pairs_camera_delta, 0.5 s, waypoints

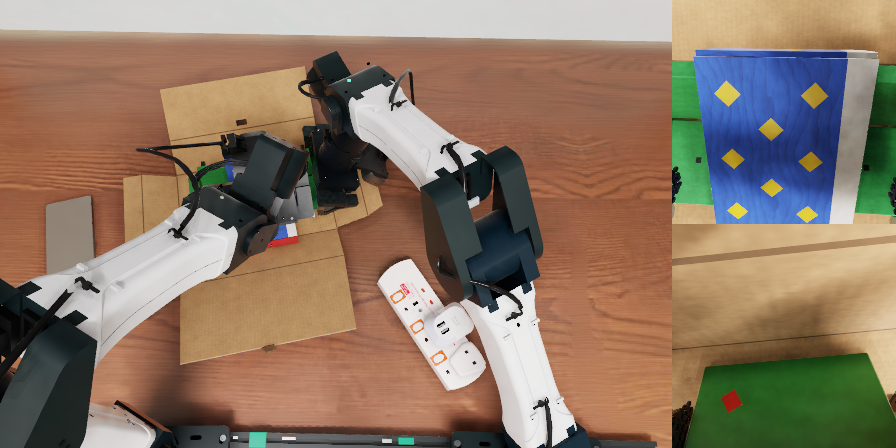R -30 -68 801, -35 43 83, 19 90 -38, 102. L -118 -48 726, -12 -27 96, 98 -16 8, 103. Camera 750, -1 -39 -92

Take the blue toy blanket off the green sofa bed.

R: position x=+5 y=-4 z=-3 rotation rx=+0.8 ry=+0.2 rz=-0.2 grip=+1 | L: position x=+0 y=-7 z=-1 rotation rx=+0.4 ry=+0.1 rz=-0.8
